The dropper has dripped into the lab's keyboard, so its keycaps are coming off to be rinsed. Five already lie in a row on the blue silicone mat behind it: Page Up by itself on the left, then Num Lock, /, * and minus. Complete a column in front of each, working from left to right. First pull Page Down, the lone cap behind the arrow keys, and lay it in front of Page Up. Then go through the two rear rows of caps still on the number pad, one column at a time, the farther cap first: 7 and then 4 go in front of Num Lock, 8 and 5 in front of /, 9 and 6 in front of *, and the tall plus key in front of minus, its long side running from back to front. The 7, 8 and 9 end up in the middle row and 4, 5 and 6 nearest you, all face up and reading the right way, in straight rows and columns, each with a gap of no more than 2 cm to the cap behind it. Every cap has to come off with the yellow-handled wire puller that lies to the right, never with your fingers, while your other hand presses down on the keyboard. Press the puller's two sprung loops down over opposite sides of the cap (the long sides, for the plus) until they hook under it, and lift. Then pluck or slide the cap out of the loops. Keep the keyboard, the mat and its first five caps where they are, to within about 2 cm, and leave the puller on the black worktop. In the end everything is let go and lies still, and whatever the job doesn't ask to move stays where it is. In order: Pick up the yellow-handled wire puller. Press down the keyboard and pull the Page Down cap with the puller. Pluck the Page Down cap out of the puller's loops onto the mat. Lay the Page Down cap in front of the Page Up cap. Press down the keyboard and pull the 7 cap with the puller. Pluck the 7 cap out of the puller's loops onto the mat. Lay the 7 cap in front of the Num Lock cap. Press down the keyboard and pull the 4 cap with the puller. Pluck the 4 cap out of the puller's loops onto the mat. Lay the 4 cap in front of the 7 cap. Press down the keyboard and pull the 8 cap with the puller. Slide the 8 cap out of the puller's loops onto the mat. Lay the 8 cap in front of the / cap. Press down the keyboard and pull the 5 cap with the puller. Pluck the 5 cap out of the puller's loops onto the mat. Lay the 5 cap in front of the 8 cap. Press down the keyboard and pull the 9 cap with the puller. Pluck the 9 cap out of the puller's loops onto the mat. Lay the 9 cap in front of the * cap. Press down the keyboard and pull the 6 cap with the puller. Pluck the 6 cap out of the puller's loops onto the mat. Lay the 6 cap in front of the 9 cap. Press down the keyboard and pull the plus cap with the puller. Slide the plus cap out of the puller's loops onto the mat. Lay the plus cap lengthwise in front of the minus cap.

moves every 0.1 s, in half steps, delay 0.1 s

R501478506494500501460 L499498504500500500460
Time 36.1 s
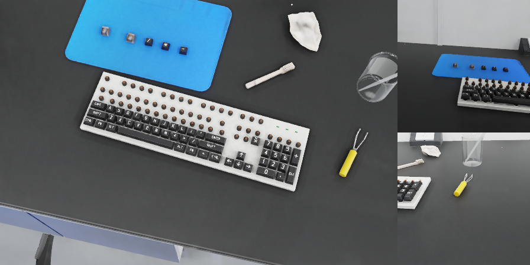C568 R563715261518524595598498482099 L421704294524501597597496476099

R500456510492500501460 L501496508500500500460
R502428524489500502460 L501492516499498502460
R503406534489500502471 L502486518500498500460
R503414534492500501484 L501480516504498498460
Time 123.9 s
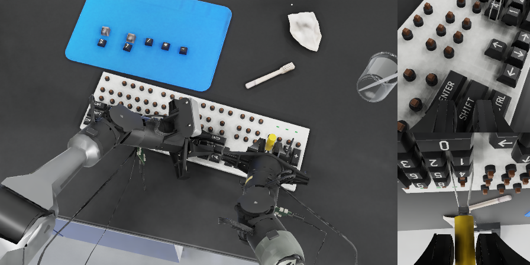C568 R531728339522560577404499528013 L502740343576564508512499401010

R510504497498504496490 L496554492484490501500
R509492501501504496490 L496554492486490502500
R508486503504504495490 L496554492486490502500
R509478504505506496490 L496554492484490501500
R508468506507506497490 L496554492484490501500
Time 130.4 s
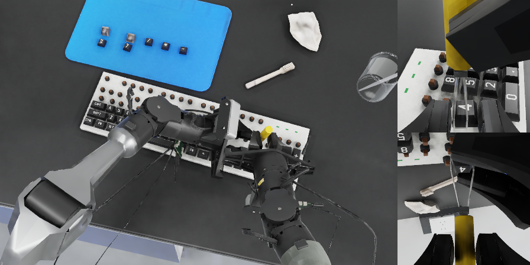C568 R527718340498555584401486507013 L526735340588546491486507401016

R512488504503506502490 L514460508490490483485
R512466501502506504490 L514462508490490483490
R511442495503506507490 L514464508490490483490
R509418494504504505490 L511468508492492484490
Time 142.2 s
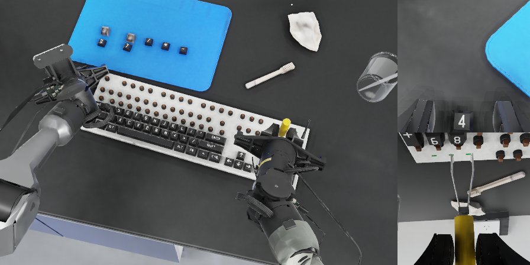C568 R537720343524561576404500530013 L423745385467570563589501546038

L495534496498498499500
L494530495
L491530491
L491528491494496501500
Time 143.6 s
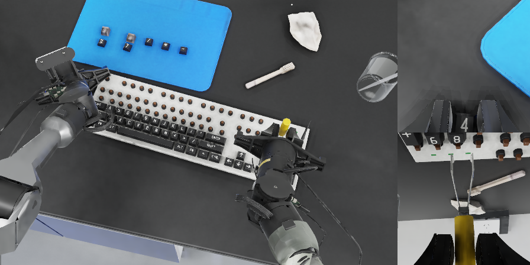C568 R537720344524560577404500530013 L424747386468569565590500544016

R502508497 L518448516497518498490
R504504495 L531438532499530494490
R504504495 L541436542503540492490
R504506495 L549436548504544491490
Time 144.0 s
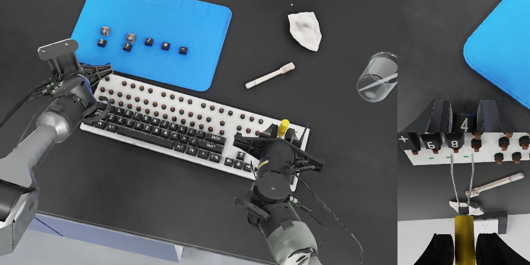C568 R536721344523559577404499529013 L427742388475572565594503533016

R504506495 L556438545506546492490
R504504495 L563440543507546490490
R504504495 L574458531510546493490
R504504495 L578472525513544492490
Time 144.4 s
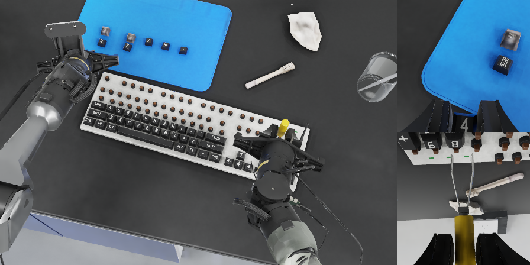C568 R536721344523559577404500529013 L434736393492573568599502510016

R504506495 L562478520514532491490
R504506495 L562476520514528491490
R502504497 L560470519515526489490
R502502497 L560466519517524487490
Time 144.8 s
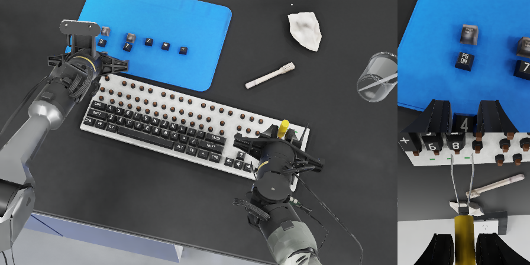C568 R537722344523559577404500529013 L441737394503574567600504492016

R502502497 L555464520517522487490
R502502497 L546462521517516487490
R502502497 L541460522517512487490
R502502497 L539458521518510486490
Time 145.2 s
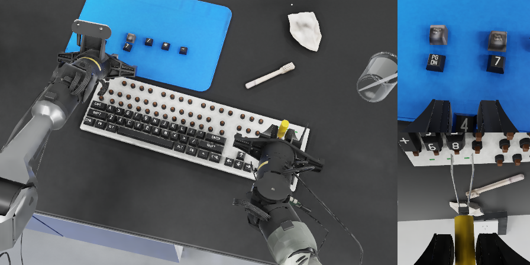C568 R536722344523559577404500529013 L446738394510574566598505480016

R502502497 L538458523518510486490
R504502498 L541458522518512486490
R504502498 L538458523518510486490
R504502498 L531458522518506486490
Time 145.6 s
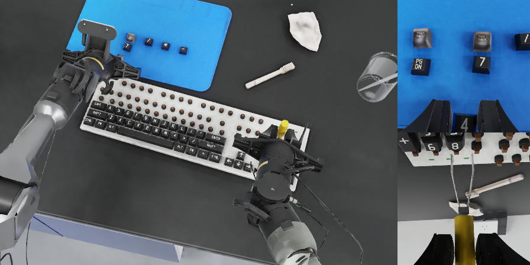C568 R536722344523559577404500529013 L449739394514574566596504474016

R504502498 L525456523518502486490
R504502498 L521454522517498483490
R504502498 L520454524517498483490
L520454524517498483490
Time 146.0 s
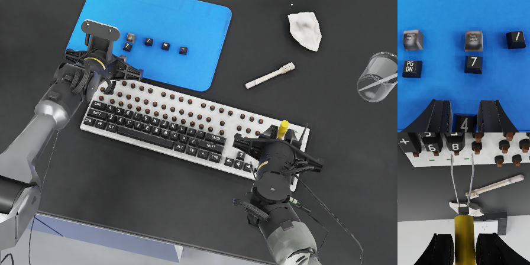C568 R536722343523559577404500529013 L451739394516574565596505471016

L518454523516498485490
L518454523518498486490
L518454523518498486490
L516456522516498485490
L516456522516498485490
L516456522518498486490
L515456523518498486490
L515456523516498485490
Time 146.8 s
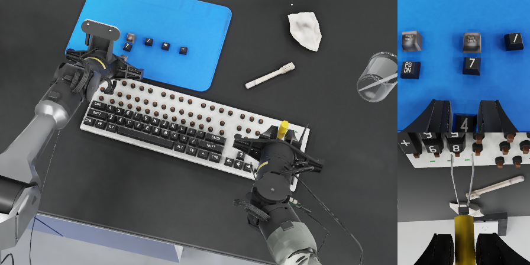C568 R536722343523559577404500529013 L451739394517574566596504471016

L516456522515498486490
L516456522515498486490
L515456521516498485490
L515458521515498486490
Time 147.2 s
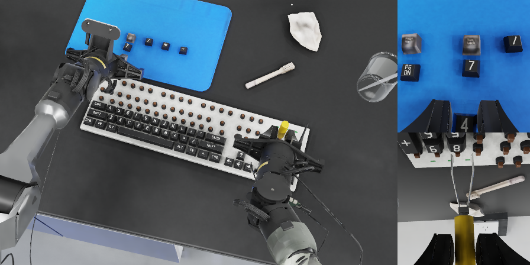C568 R537722343523559577404500529013 L451739394517573566596504471016

L515458521515498486490
L513458519515496486490
L513458519515496486490
L515458521515498486490
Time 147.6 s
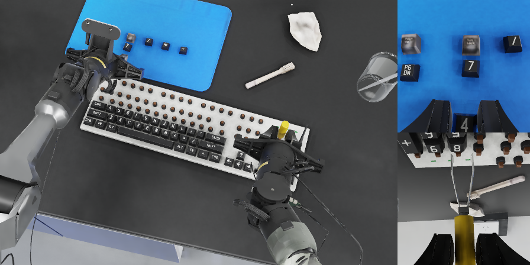C568 R537722343523559577404500529013 L451739394517573566596504471016

L515458521515498486490
L516458519515498486490
L515458521515498486490
L515458521515498486490
L521462532519498484490
L527468544520498482490
L531472552521498481490
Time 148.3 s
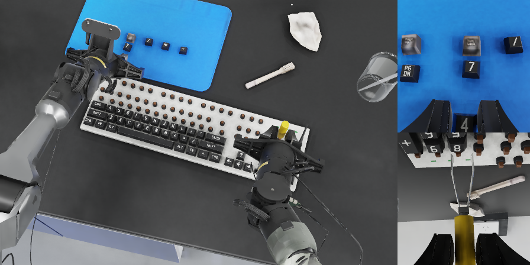C568 R537722343523559577404500529013 L452739395517573566596504471016

L534472552522498479490
L528472543521498481490
L524472532520498482490
L520472527519496484490
